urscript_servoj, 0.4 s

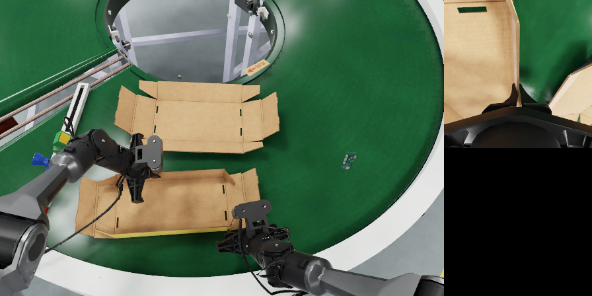R joints 52 87 -31 -56 20 93, 226 -101 26, 50 17 -85, -21 98 7, 70. L joints -15 110 -69 -37 46 99, 368 117 40, 13 -47 -87, 99 6 12, 3. Camera -2 2 850, 48 -6 -88, -2 -100 5
servoj([0.9037, 1.5153, -0.5395, -0.9835, 0.3507, 1.6231]) # right
rq_move(41) # right
servoj([-0.2532, 1.9254, -1.2088, -0.6423, 0.8061, 1.7314]) # left
rq_move(247) # left

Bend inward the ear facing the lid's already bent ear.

servoj([0.9387, 1.5415, -0.6234, -0.9048, 0.3455, 1.3737]) # right
rq_move(121) # right
servoj([-0.2640, 1.9439, -1.1961, -0.6365, 0.8445, 1.7511]) # left
rq_move(255) # left
